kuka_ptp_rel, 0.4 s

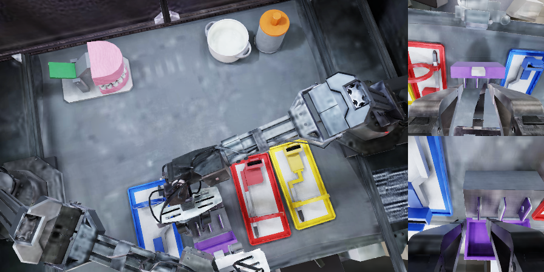R joints 7 40 -25 31 74 84, -178 49 71, -50 -2 -87, 8 -100 -2, 22. L joints -30 44 -50 7 101 54, -240 6 142, 17 2 -99, -10 99 0, 35. Camera -159 20 887, 24 -5 -97, -23 -97 -1

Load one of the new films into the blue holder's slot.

R: PTP_REL {A1 0.04, A2 0.04, A3 -0.06, A4 -0.08, A5 0.04, A6 0.03}
R: GRIP(18.7)
L: GRIP(35.9)
